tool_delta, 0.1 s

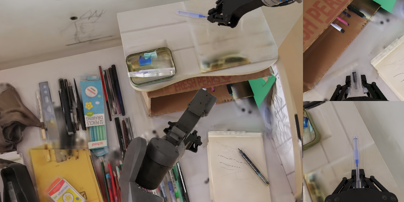R 133 706 453, -60 79 11, 18 -1 98, 7. L 90 867 237, 34 82 46, 81 0 -59, 21. Camera 905, 0 94 34, 100 0 0

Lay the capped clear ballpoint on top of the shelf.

R490500512500500501493 L498500502500500500501
